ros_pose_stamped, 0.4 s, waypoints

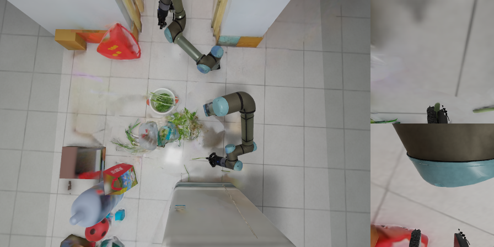R 460 -477 336, 34 6 -94, -21 98 -1, 32. L 243 687 148, 60 -13 -79, 21 98 0, 3. Camera 402 437 1446, -1 -7 -100, -99 17 0
right_pose: {position: {x: 0.4598, y: -0.4766, z: 0.3364}, orientation: {x: -0.104, y: 0.979, z: 0.013, w: 0.175}}
right_gripper: {position: 0.0323}
left_pose: {position: {x: 0.2429, y: 0.6871, z: 0.1481}, orientation: {x: 0.099, y: 0.941, z: -0.035, w: 0.322}}
left_gripper: {position: 0.0026}

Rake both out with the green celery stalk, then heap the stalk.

right_pose: {position: {x: 0.4599, y: -0.4765, z: 0.3364}, orientation: {x: -0.104, y: 0.979, z: 0.013, w: 0.174}}
right_gripper: {position: 0.0319}
left_pose: {position: {x: 0.2094, y: 0.6033, z: 0.2090}, orientation: {x: 0.169, y: 0.931, z: -0.058, w: 0.319}}
left_gripper: {position: 0.0000}
